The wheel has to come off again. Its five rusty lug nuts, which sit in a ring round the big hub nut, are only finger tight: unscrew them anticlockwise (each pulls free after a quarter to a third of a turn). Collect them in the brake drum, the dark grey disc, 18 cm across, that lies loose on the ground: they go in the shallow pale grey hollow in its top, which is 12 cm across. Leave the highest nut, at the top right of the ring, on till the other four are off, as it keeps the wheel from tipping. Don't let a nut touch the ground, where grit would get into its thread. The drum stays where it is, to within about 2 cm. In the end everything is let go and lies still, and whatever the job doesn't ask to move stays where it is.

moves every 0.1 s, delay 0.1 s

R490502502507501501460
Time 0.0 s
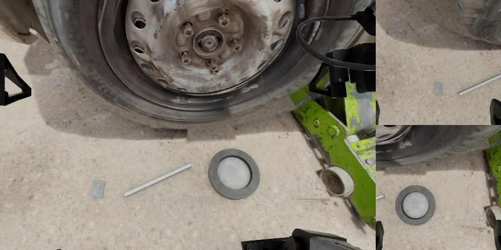C560 R572568308497589545600499508089 L427565299500588548600498504098

R481503504514502502460
R472502505521503503460
R471494510527505504474
R472490516531507505484
R473490521531508506500
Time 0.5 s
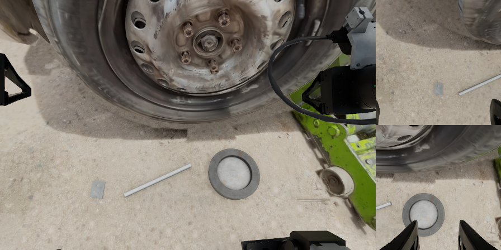C560 R560573306493578562599500510034 L427565299500588548600498504098

R473489523532508507500
R474486524532509508500
R475484524533509509500
R475481525534509509500
R476480525535509510500
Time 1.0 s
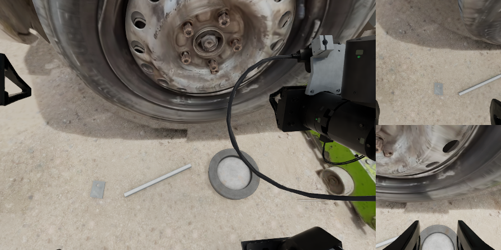C560 R547578310491559580599502510033 L427565299500588548600498504098

R476477525535509511500
R478474527536509512500
R479471527535509513500
R488469522529508512500
R492468521527506511500
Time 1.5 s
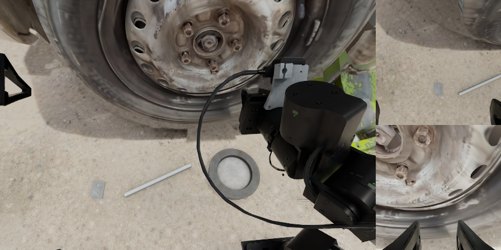C560 R536580318491529595600507507033 L427565299500588548600498504098

R495468520525505511500
R493474519523504509500
R494477515519502507500
R496476512516502506500
R499475510514501506500
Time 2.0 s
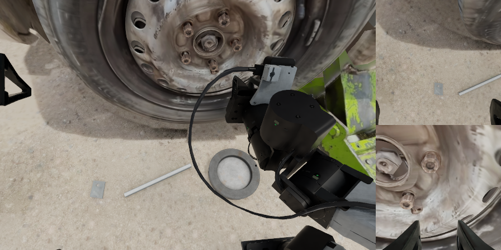C560 R534578324492513599599511506033 L427565299500588548600498504098

R500479510511501505500
R501485510509501504500
R501488510507501503500
R500489508507500503500
R499489505506500502500
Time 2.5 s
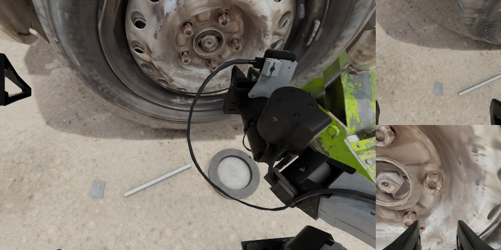C560 R533576327494506600599513505033 L427565299500588548600498504098

R499488502505499502500
R500490501504499502500
R500490501504499502500
R501490501504500502500
R501491501504500502500
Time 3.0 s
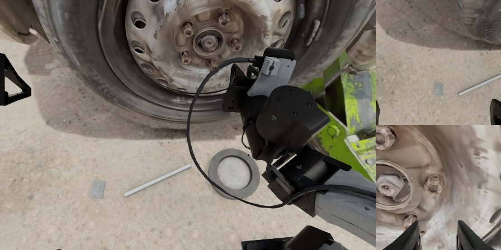C560 R533575328493505600599514506033 L427565299500588548600498504098

R500491501504500501500
R501491501503500501500
R501492501503500501500
R501492501503500501500
R501493501503500501500
R501492501503500501500
R501493501503500501500
R501493501503500501500
R501492501503500501500
R501492501503500501500
R501492501503500501500
R501492501503500501500
R501492501503500501500
R500493500503500501500
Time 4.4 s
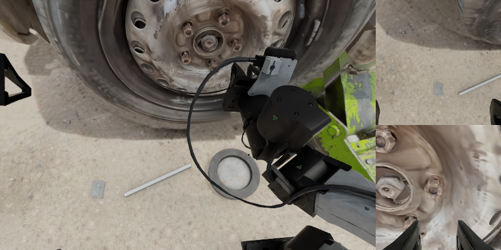C560 R533575328494504600599514506033 L427565299500588548600498504098

R499494500
R499496500
R499497500
hold
hold
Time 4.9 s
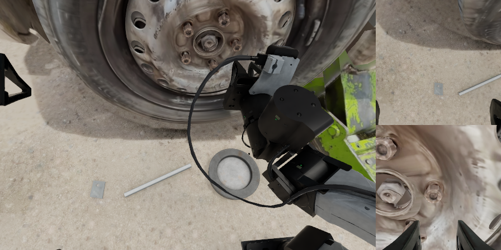C560 R533573328494502600599514506033 L427565299500588548600498504098

hold
R496497509
R493496518
R493495517
R494490518502499502500
R496486516503498503500
R496487516503499502500
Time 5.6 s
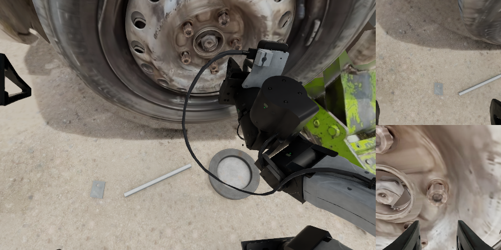C560 R532575335494504600599513506033 L427565299500588548600498504098

R496490514502499502500
R496491512502499502500
R498491511
R498491511502499502500
R497491511502499502500
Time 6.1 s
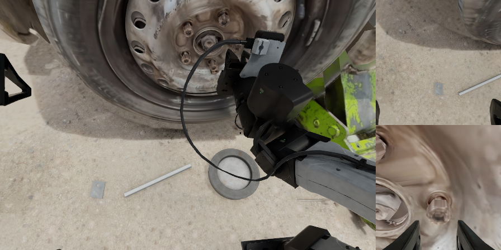C560 R531574339493503600599514506033 L427565299500588548600498504098

R497492509
R498492508
R498492508
R499492506
R498492505
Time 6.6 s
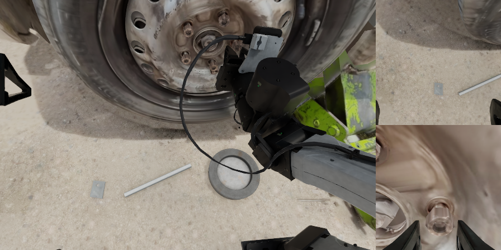C560 R531574341493503600599514507033 L427565299500588548600498504098

R499492503
R499492503
R499493502
R499492502
R499493502
R499493502
R499493502
R499493502
R499493502
R499494502
R500496502
hold
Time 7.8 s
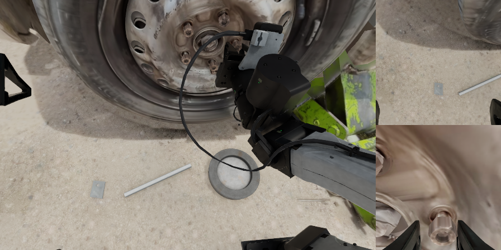C560 R530572342493502600599515507033 L427565299500588548600498504098

hold
hold
hold
R500500500500500500466
R500500500500500500466
R497499500500499500479
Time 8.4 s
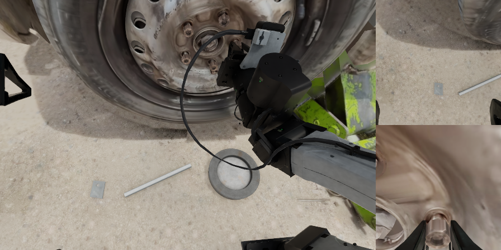C560 R531572342494502600599514506021 L427565299500588548600498504098

R496499499500498500479
R496499499500498500479
R496499499501498496490
R496500498501498491490
R496500498501498486490
R496499497502499481490
R497499497502499477490
R498499497502499475490
R498500497503499468490
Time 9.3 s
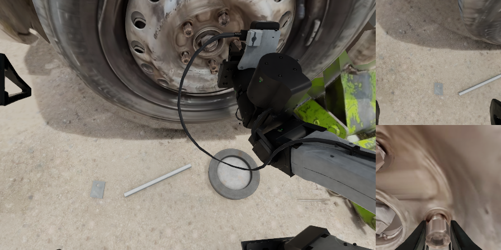C560 R532572342494502600600497506021 L427565299500588548600498504098

R498500497503499461490
R498500497504499450490
R498499497505499442490
R498500496505499435490
R497500496505499431490
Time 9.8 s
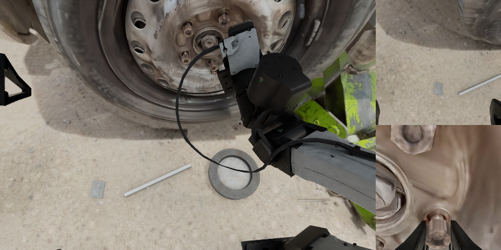C560 R532572342494501600582444505021 L427565299500588548600498504098

R497500496505499429490
R497500495505498429490
R497500495505498431490
R496501495505498433490
R496501495504498440490
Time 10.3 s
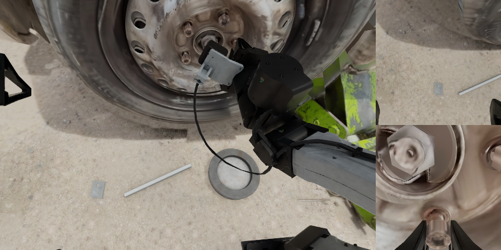C560 R532571341495501600509400502021 L427565299500588548600498504098

R496501496504498446490
R496501494503498457490
R496502492502498467490
R497502489502498479490
R497502486501498487490
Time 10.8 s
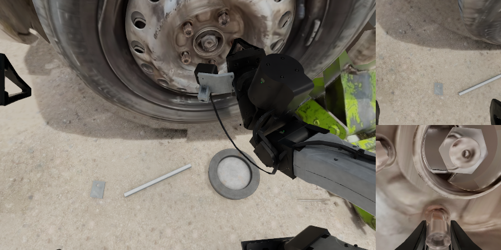C560 R532571341495501600467406499021 L427565299500588548600498504098

R498502484500498493490
R498502485500498496490
R497502488500498497490
R497503491
R499506493
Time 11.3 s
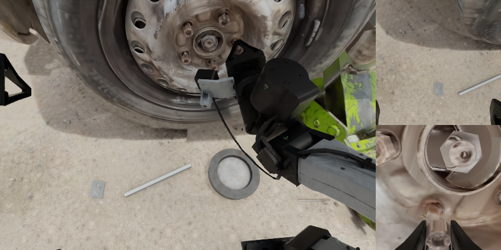C560 R532570338493500600463407498021 L427565299500588548600498504098

R499506493
R499506493
R499506493
R499506493
R500506493
R500504495
R501501497
